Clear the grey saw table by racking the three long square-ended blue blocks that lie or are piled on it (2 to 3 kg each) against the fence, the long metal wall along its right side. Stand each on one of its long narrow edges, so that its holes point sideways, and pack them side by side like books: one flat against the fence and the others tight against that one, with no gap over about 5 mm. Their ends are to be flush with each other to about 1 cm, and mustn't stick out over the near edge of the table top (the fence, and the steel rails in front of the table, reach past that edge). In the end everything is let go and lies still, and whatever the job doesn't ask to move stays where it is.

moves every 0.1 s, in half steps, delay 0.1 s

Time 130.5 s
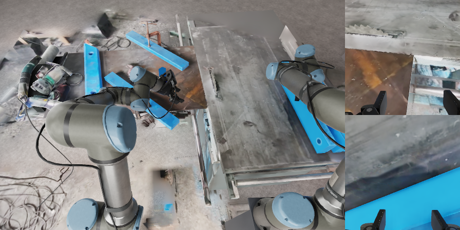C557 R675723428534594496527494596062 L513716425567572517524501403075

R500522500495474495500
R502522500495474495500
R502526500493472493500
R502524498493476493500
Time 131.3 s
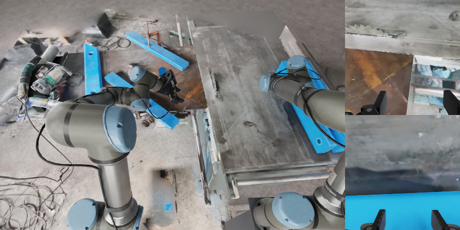C557 R676730429541591503496499600062 L513716425567572517524501403075

R504528499
R506536499498496500500
R506528497
R508528497
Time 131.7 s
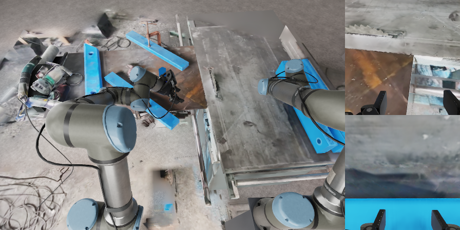C557 R676735429542591503493500600062 L513716425567572517524501403075

R508530499
R510536498
R506528499
R512524498
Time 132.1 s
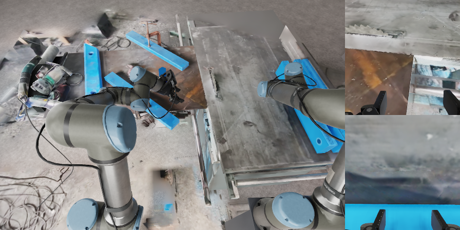C557 R678740429542591503492500600062 L513716425567572517524501403075

R516522499
R514518500
R514510502
R516502501
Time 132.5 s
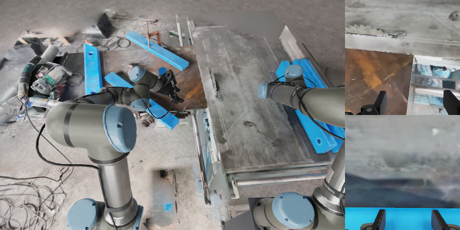C557 R680743429542591503492500600062 L513716425567572517524501403075

R522502500
R520502501
R516502501
R514502500
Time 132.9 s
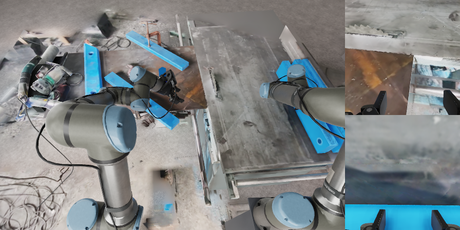C557 R683743429541591503492500600062 L513716425567572517524501403075

R514502500
R516502499
R516502501
R514502500
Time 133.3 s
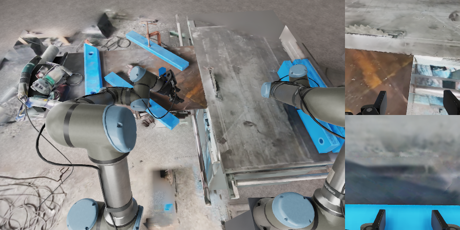C557 R685743429541591503492500600062 L513716425567572517524501403075

R514502500
R512502500
R512502500
R512502500
